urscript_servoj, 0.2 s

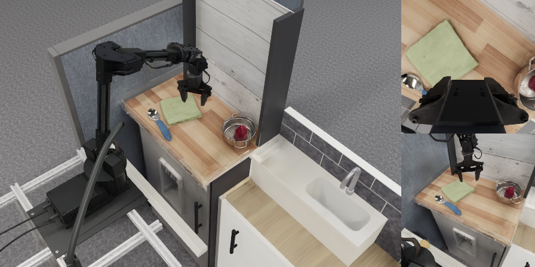R joints 10 14 14 4 60 -26, 326 53 79, 0 0 -100, 55 -83 0, 50. Camera -241 -662 929, 43 52 -74, 77 -64 0
servoj([0.1695, 0.2473, 0.2403, 0.0647, 1.0515, -0.4563])
rq_move(27)

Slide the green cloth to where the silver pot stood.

servoj([0.2697, 0.2381, 0.2683, 0.0557, 1.0269, -0.3779])
rq_move(25)
